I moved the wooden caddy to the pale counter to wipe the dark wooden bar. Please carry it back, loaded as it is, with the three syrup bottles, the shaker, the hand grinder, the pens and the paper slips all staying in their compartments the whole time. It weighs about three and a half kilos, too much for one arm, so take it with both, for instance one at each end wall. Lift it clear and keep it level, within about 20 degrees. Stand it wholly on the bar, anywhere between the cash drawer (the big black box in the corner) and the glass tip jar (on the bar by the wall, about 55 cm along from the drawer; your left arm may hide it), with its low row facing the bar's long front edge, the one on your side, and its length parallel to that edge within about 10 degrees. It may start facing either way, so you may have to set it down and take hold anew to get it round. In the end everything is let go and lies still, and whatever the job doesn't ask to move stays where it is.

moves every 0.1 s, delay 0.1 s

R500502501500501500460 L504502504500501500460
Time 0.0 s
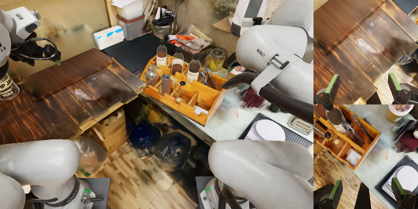C549 R576608384499590544600499504085e565560236 L395600384499586550600500504085e417560234

R500503503500502500460 L508504508499502500460
R501507506499505500460 L517508518498504501460
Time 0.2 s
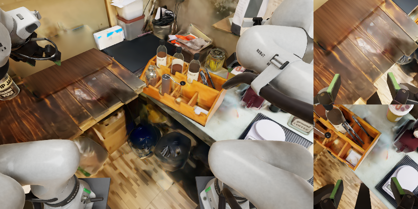C549 R576608384499590544600499503073e564560236 L396601385499587550600500502072e416559235

R502510509499507500460 L522509524498505501460
R501508508499505500468 L519507520499504500461
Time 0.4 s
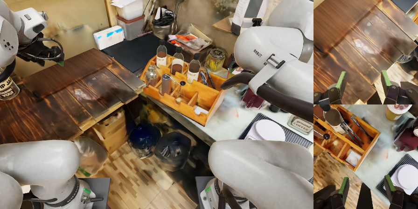C549 R576610385502590543600499498054e563558238 L401603389500588548600501498053e414555238

R500507507499504500477 L517507518499504500470
R500507507499506501487 L520508520499505501480
